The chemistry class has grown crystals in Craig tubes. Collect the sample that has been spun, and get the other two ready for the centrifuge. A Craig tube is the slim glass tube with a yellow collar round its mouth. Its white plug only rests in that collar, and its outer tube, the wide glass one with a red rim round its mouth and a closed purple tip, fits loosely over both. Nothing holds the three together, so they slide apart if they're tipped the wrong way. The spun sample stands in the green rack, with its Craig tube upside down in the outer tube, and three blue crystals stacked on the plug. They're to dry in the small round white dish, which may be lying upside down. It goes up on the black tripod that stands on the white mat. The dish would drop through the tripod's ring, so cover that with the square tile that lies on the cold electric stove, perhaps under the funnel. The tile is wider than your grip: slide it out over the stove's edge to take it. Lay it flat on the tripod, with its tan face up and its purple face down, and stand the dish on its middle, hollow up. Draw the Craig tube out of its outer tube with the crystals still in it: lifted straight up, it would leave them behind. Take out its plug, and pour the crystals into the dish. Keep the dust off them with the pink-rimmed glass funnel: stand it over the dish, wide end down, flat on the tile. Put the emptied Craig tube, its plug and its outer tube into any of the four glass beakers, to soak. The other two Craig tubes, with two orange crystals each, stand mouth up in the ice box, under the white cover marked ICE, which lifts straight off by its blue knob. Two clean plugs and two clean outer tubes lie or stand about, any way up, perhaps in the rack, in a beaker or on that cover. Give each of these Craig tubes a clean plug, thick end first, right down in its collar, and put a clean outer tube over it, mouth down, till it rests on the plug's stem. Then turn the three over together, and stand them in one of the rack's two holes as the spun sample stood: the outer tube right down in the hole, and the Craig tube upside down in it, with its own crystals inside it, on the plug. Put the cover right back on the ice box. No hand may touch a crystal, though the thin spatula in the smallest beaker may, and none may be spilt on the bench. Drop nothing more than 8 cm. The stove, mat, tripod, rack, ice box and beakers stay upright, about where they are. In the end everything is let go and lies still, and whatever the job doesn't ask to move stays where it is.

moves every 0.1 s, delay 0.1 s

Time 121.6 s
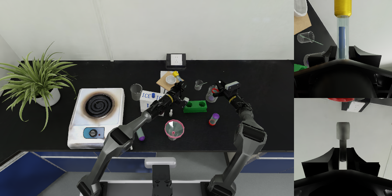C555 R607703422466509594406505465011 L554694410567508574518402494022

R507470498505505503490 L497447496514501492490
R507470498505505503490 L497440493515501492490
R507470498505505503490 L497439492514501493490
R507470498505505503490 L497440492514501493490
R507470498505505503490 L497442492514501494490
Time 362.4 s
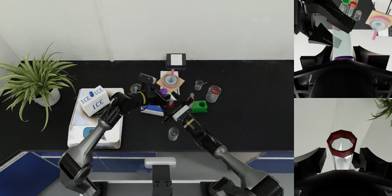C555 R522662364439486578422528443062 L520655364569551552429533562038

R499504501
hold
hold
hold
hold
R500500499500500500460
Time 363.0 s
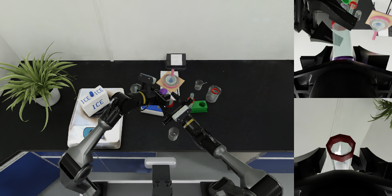C555 R522663365439487578422527443062 L520655364569551552429533562038

R500499499500500500460
R500500500500500500460
R500499499500499500463
R500499499500499500463
R499499499500499500463
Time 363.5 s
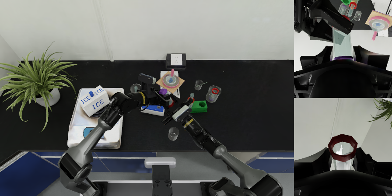C555 R523663365439487578422527443038 L520655364569551552429533562038

hold
hold
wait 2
L501499501501500500524
L501499501501500500524
L500499501501500500520
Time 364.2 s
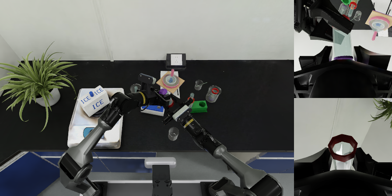C555 R522663365439488578422526443038 L520654364569550552429533562049

hold
L500503499
L500503499
L499503499
L491500493500500501500
L482497488500499501500
L471501486501497498500
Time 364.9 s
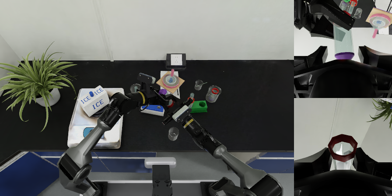C555 R522664365438488578423526442038 L520653363569549553429533562061

L465507487502495494500
L461527496504491490500
L461543504506487487500
L466561515506484491500
L472572523504482494500
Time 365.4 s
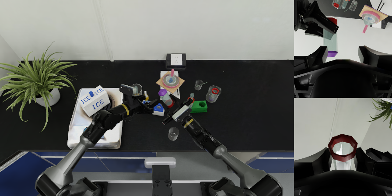C555 R522664365438488578423527442038 L503661360567533566426539555061

L481576528503482500500
L488578530502482505500
R498490502495502504490 L497576531501483510487
R495481504489503508490 L504577531500484514487
R494476507483503511490 L508575533500484518493
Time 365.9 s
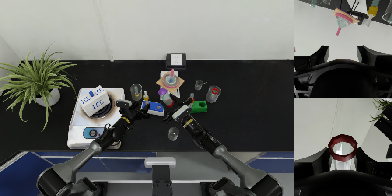C555 R522661366440490579421522443038 L496688372545529584413535534049

R494476508479503512490 L510573534502484519500
R495477508476501512490 L512567535503484521500
R494477508475500512490 L515560536505484520500
R492479509474498512490 L515551536506485519500
R492483510473498511490 L515546534506486517500
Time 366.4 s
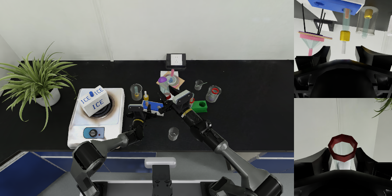C555 R519650369443504582418488443038 L497715388510532594401512506049

R494487510474497511490 L513537528503492512500
R496490508476497510490 L512528521501497507500
R496490506477494512490 L512514511500502504500
R494489505476492514490 L511504506500504502500
R493488503477489516490 L511499502501505502500
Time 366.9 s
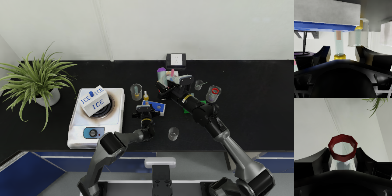C555 R517644373438519576425458449038 L498726396495532595400502493049

R491487500477487517490 L511497501501506502500
R491487497479484518490 L511498501501506502500
R491486495480482519490 L510498501501506502500
R493490493487486513490 L510498501501507502500
R494493491493490507490 L511498501501507502500
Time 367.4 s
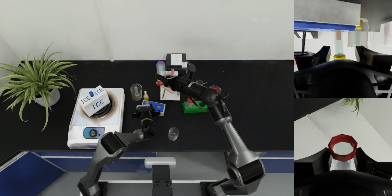C555 R515639377422520559449426457038 L498726396494531595400503493049

R495496489497494502490 L511499500501507502500
R496497488499495501490 L512498500501507502500
R496498488498495501490 L512499500501507502500
R496498488498495500490 L511499500501507503500
R496498488498495501490 L511498500501507503500
R496498489498495501490 L511498500501507502500
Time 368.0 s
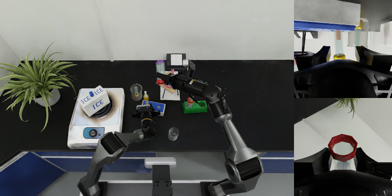C555 R514638377421519558450425457038 L498726396494531595400503492049

R496499489498495501490 L511499500500507502500
R496499489498496501490 L511499500500507502500
R497499489498496501490 L512499500501507502500
R497499489498495501490 L512499500501507502500
R496499489498495501490 L512499500500507502500
R496499489498496501490 L511499500500507503500
R496499489498496500490 L511499500501507502500
R496499489498495500490 L512499500501507502500
R496499489498495501490 L512499500500507502500
R496499488499495501490 L511499500500507502500
R496499489499496501490 L511499500501507502500
R496499489498496501490 L512498500501507502500
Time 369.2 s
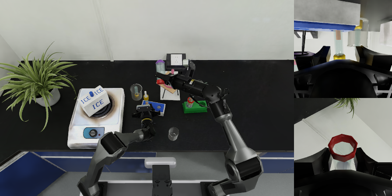C555 R514638377420519557450425456038 L498726396494531595400503493049

R496500489498496501490 L512499500500507502500
R496500489498496501490 L511499500500507502500
R496500489498496501490 L512499500501507502500
R496500489498496501490 L512499500501507502500
R496500489498496501490 L512499500500507502500
R497500490498496500490 L511499500500507502500
R497499491499496500490 L511499500501507502500
R499498493 L512499500501507502500
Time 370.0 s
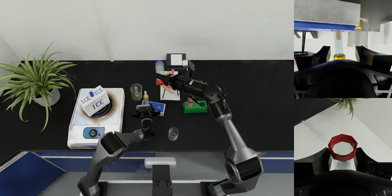C555 R514639376419520555451424457038 L498726396494531595400503493049

R500497495 L512499500500507502500
R500497496 L511499500500507502500
R500496496 L512499500501507502500
R501497497 L512499500501507502500
R501497496 L512498500500507502500
R501497496 L511499500500507502500
R501497497 L511499500501507502500
R501497497 L512499500501507502500
R501497497 L512499500500507502500
R501497497 L512499500500507502500
R501497497 L511499500501507502500
R501497497 L512499500501507502500
R501497497 L512499500500507502500
R501497497 L511499500500507502500
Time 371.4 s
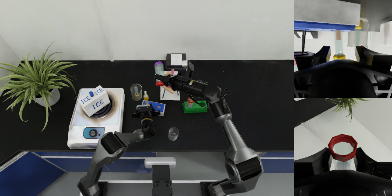C555 R513639375418520554452424456038 L498726396494531595400502493049

R500497498 L511498500501507502500
R500498499 L512499500501507502500
R500498499 L512499500500507502500
L511498500500507502500
L511499500501507502500
L512499500501507502500
L512499500500507502500
L512499500500507502500
L511498500501507502500
L512498500501507502500
L512499500500507502500
L511499500500507502500
L511499500501507502500
L512499500501507502500
L512499500500507502500
L511498500500507502500
L512498500501507502500
L512499500501507502500
L513504510501508502500
L514509521501508503500
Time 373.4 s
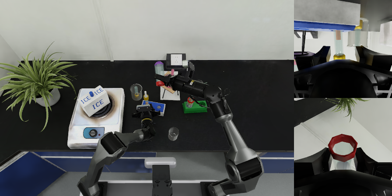C555 R513638374418520554453424456038 L498727397494531595400502493049

L515510525501509503500
L516510524501510502500
L517507519500510502500
L517505516500509501500
L516501510500509501500
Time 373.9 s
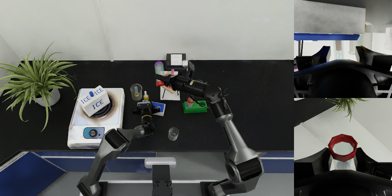C555 R513638374418520554453424456038 L498732406494531595400501494049

L515498505501508501500
L515496502501508502500
L515495501501508502500
L514494501501508501500
L514495501501508501500
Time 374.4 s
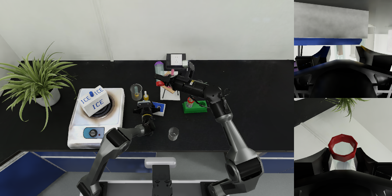C555 R513638374418520554453424456038 L498733407495531595400501494049

L514494501501508501500
L514495500501508501500
L514495500501508501500
L514495500501508501500
L513495500500507502500
L513495500500507502500
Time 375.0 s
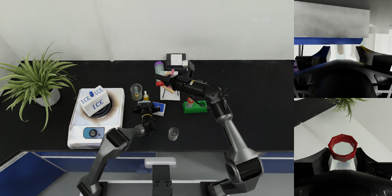C555 R513638374418520554453424456038 L499733407495531595400501495049

L513495500501507502500
L513495500501507501500
L513495501500507501500
L512495501500507501500
L513495501501507501500
L513496500500507501500
L513496500500507501500
L513496500500507501500
L513496500500507501500
L513496500500507501500
L513496500500507501500
L513496500500507501500
L511495500501507501500
